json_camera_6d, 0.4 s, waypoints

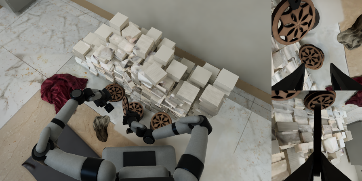R -51 130 1149, -29 -52 80, -95 5 -31, 9. L -171 68 1102, 28 35 89, -75 66 -2, 40. Camera 1382, 1 -41 -91
{"right": {"position": [-0.051, 0.130, 1.149], "rotation": [-0.120, 0.853, 0.509, -0.949, 0.052, -0.311], "gripper": 0.009}, "left": {"position": [-0.171, 0.068, 1.102], "rotation": [0.599, 0.664, -0.449, -0.749, 0.662, -0.021], "gripper": 0.040}}

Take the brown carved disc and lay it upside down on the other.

{"right": {"position": [-0.058, 0.132, 1.143], "rotation": [0.012, 0.826, 0.564, -0.941, 0.200, -0.272], "gripper": 0.000}, "left": {"position": [-0.171, 0.068, 1.102], "rotation": [0.599, 0.664, -0.448, -0.749, 0.662, -0.021], "gripper": 0.040}}
